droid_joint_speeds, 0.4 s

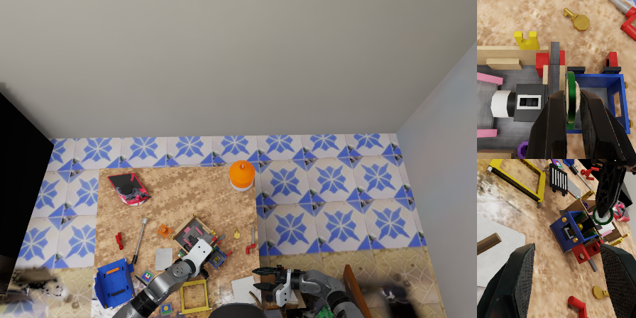R joints -20 -52 45 23 -8 -64 19, 184 -62 88, 12 96 -26, 74 9 67, 43. L joints -24 55 -30 -27 -54 50 2, 271 81 77, 51 -49 -71, -69 -72 0, 8. Camera 73 13 1146, 44 -3 -90, -3 -100 2

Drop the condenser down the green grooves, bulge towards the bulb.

[0.00, 0.00, 0.00, 0.00, 0.00, 0.00, 0.00, 0.47, 0.01, -0.02, -0.02, 0.01, 0.03, -0.02, 0.01, 1.00]
